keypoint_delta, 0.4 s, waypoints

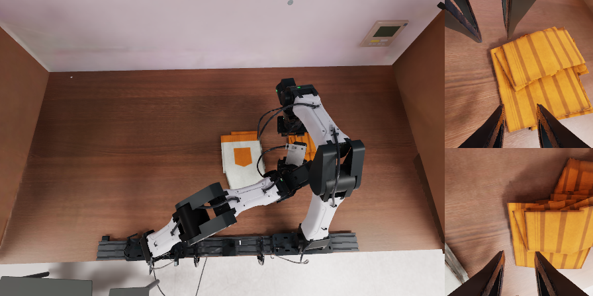R 268 802 360, 28 96 -5, 96 -28 -8, 31. L 275 807 265, 42 62 66, 91 -31 -28, 31. Camera 901, 1 93 36, 100 -1 0

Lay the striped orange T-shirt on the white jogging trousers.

R499513498511499496518490496 L509500500489504508479506501
